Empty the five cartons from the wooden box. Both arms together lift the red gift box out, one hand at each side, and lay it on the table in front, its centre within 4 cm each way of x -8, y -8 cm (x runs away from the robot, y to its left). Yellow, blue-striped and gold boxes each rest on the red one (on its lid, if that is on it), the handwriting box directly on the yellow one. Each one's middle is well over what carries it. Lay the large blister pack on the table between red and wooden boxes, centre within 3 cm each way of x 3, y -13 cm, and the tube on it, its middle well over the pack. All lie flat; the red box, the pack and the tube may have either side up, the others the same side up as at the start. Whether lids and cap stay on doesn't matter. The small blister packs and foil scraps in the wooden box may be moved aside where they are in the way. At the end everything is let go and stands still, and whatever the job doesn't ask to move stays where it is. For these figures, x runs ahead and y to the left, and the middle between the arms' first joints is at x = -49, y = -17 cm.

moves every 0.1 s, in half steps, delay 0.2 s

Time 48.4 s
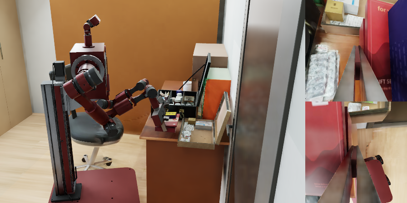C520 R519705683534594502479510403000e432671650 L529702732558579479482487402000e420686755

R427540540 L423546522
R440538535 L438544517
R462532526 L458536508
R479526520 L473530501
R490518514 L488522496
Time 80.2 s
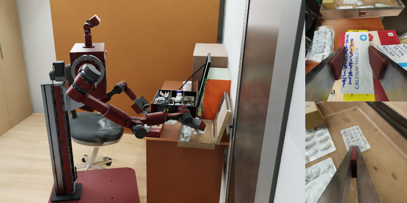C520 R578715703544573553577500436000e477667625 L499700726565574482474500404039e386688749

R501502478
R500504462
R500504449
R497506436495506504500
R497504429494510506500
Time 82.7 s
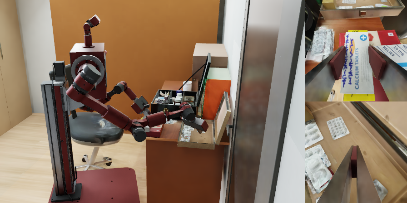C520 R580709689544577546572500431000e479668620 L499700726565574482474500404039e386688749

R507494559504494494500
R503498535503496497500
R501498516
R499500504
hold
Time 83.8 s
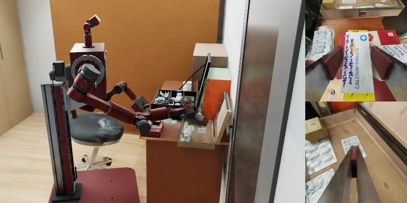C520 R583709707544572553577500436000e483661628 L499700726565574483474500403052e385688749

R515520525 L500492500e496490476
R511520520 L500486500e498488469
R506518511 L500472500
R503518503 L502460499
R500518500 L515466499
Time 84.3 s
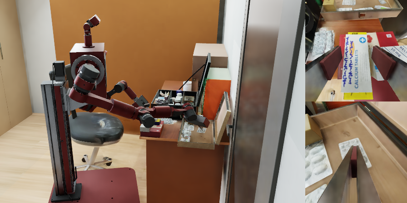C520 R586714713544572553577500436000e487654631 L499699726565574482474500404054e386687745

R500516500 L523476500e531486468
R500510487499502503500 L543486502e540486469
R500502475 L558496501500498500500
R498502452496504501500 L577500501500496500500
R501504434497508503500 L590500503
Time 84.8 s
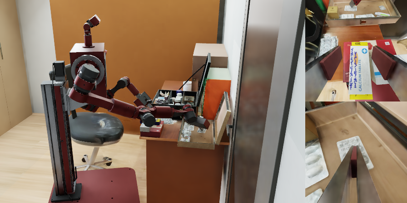C520 R587716711544572553577500436000e487655630 L507693726565575483474501403054e396684739

R501506428497508503500 L599498504500496500500
R500504426497508503500 L602498503
R499506424495508504500 L604498502
R502506425495508504500e487522479 L602500503499496498500
R506504426494510506500e494512481 L602508501
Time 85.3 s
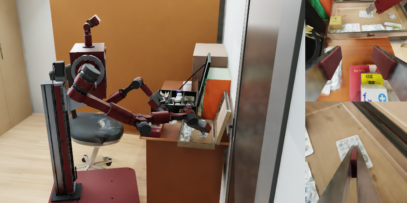C520 R587716693546575547572500431000e483663623 L532694727564575485476501403054e417680738

R506504426492510509500 L601514497500496500500
R505502427492510509500 L593522494
R503502429492510507500 L583530491
R499504435495506504500 L566530490499498498500
R495502441 L551524493
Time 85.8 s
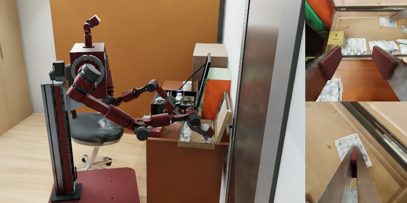C520 R588716676545580539566500425000e483666617 L554698726565575487479500402054e434675741

R492504452 L532516495
R494502464 L522508497
R496490482 L510504499
R498480494
R497456499
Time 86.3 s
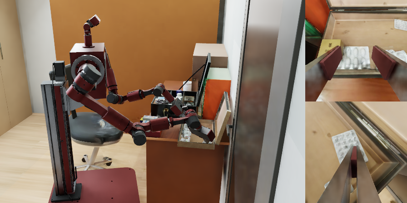C520 R587716664545581538565500424000e481669611 L564703724566574487480500402054e441673743

R497434497
R486440490500494500500
R471454484500488500500
R446472472498478501500
R424484463498468501500
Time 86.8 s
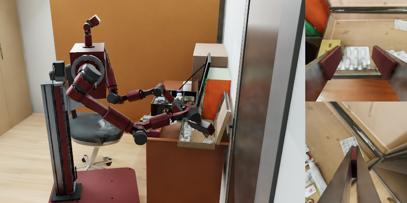C520 R585704662543581539567500426000e482669610 L564703724566574487480500402054e441673743

R405492450499462503500
R394492443497460503500
R407494449497466503500
R422496457499470503500
R448496471498480501500
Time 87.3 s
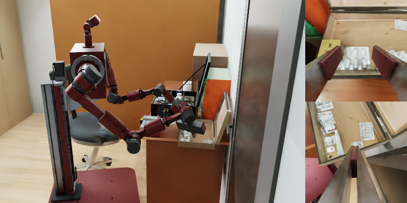C520 R562700651528583549587500450000e476676598 L564703724566574487480500402054e441673743

R468498481498488501500
R485500493500494500500
R495502498
hold
hold
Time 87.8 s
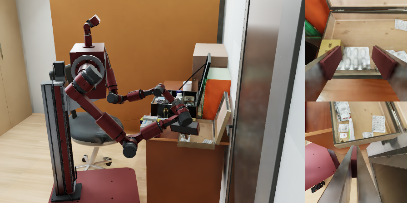C520 R552699646521583551593500463000e473678592 L564703724566574487480500402054e441673744

hold
L504514501502498499464
L508526499502500499464
L515540499500502500487
L518548502
L511538502
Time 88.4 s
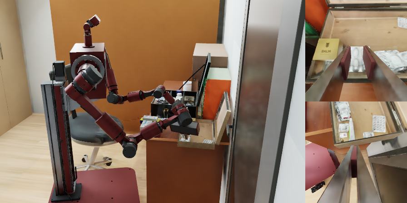C520 R552699646520583551593500463000e473679592 L566707724566574487480501402021e441673744

L504528501
L500522500
L500520500
L510512499
L520504497
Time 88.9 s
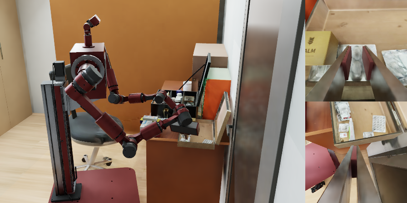C520 R552699646520583551593500463000e473679592 L568715724566574487480501402019e443673747

L536500494
L549498490
L551500489
L553498488
L549496483
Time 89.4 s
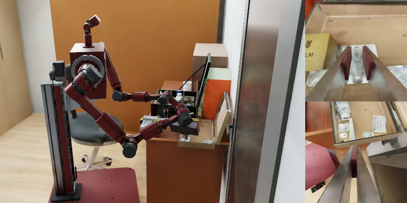C520 R552699646520583551593500463000e473679592 L577715722567573487480501402019e451668748

L543498477
L526498464500504500500
L509496452502508499500
L491498444500508500500
L482500441500508500500
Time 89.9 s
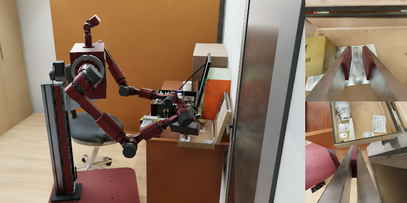C520 R552699646520583551593500463000e473679592 L587715716567573486479501402019e462659749

L479502439501508502500
L479502439501508502500
L479502439500508500500
L478502442500508500500
L478502442500508500500
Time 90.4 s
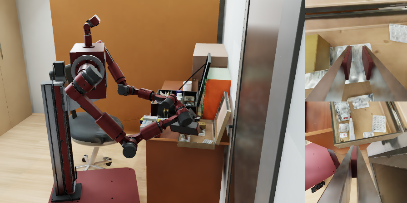C520 R552699646520583551593500463000e473679592 L583715700565574481471501404018e461656743

L480502441500508500500
L485502456
L488502472500504500500
L494488487
L497478497
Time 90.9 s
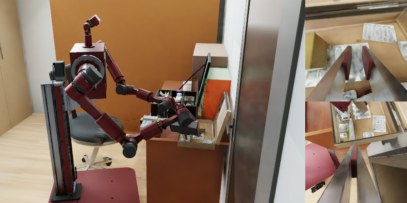C520 R552699646520583551593500463000e473679592 L578715686564573477466501406018e460654738

L497476499
L499472498
L500484500
hold
hold
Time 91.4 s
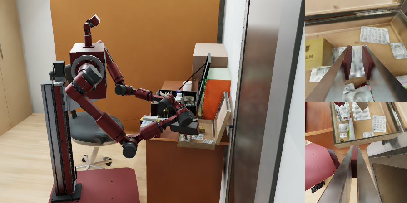C520 R552699646520583551593500463000e473679592 L577711686563574477465501406018e459654737

hold
L500488500500500500528
L500476500500500500528
L502464506500500500507
L504458511
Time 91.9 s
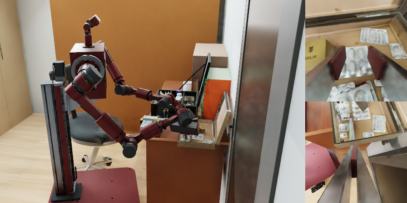C520 R552699646520583551593500463000e473679592 L577709686563574477465501406043e459654737

L511468532500494500500
L516482554500490500500
L521490569500490500500
L526494576500490500500
L519498557500492500500
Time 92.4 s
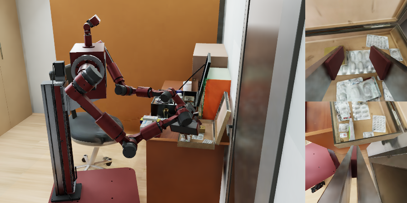C520 R552699646520583551593500463000e473679592 L579702694564574480469501405046e459655738

L512496536
L505498515
L501500504
hold
hold
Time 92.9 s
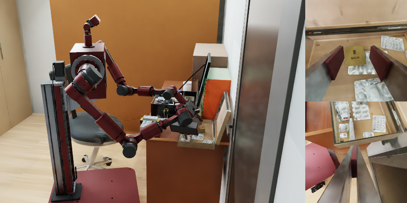C520 R552699646520583551593500463000e473679592 L583701704565574483473501404046e460656742

L503508501500496500524
L506514500500494500524
L511530502500490500505
L518542502500484500500
L513540502500490500500
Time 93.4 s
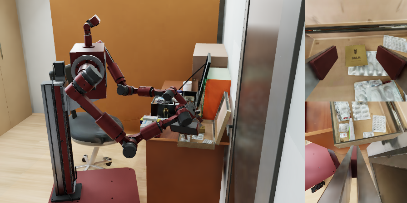C520 R552699646520583551593500463000e473679592 L584704705565574485477500403070e461656742

L509530501502496499500
L503526501
L502518499
L502510499
hold
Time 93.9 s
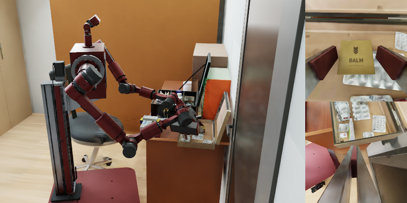C520 R552699646520583551593500463000e473679592 L585713704566575489484500401070e464652742

hold
hold
R500500500500500500540 L501498502500500500472
R500500500500500500540 L501498502500500500472
R500500500500500500540 L500500500500500500491
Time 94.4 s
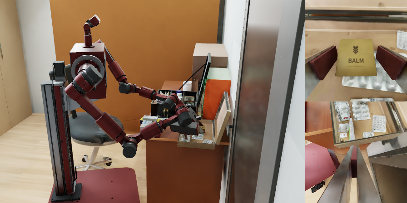C520 R552699646520583551593500463010e473679592 L586714705566575489484500401061e464652743

R502500499500500500540 L500502500500500500493
R500500500500500500532 L500500500500500500492
R500500500500500500511 L500500500500500500493
hold
hold
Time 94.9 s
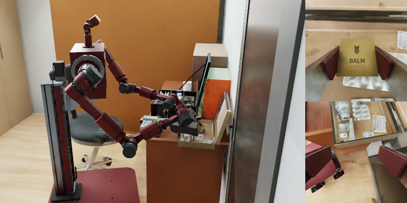C520 R552699646520583551593500463085e473679592 L586714705566575489484500401050e464652743

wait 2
L500488500
L500476500
L498454501
L496438499
L483444499
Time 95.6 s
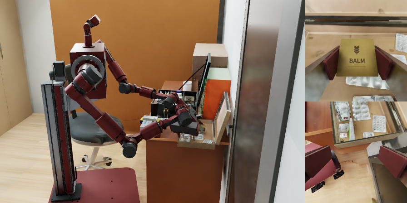C520 R552699646520583551593500463086e473679592 L586710706566574490484501401050e463653742

L470458500
L443480500
L420494500
L395506502
L380508503
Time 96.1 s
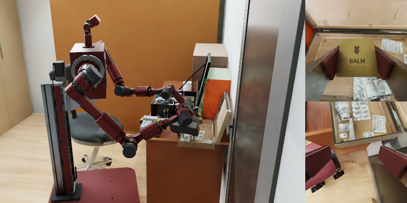C520 R552699646520583551593500463086e473678592 L578698706567574490484501401050e454658737

R504500511 L374508501
R509500520 L372508502499502503490
R522500545502496499500 L372508502
R531500567502494499500 L374506503
R542500593502492499500 L374506503
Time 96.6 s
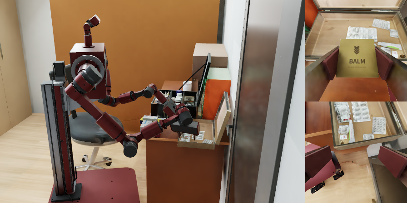C520 R554699650520583552593500464086e475676596 L544697706566574489482500402050e424673730

R549500608502492499500 L374506503
R555508612502492499500 L391508501500502500490
R560516608502492499500 L406508503
R554518589502492499500 L435516501
R544518574502494499500 L458526502
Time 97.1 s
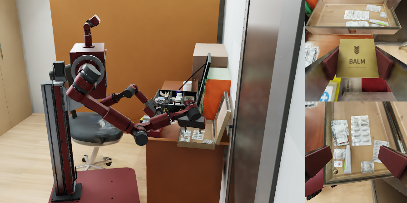C520 R568702677516582555595501470086e485666609 L515698706567574488482501402050e399679730

R529514549 L481532500
R519508530502498499500 L494538500e480500503
R509504514 L498532501e484498497
R503500503 L498524501
L500512500
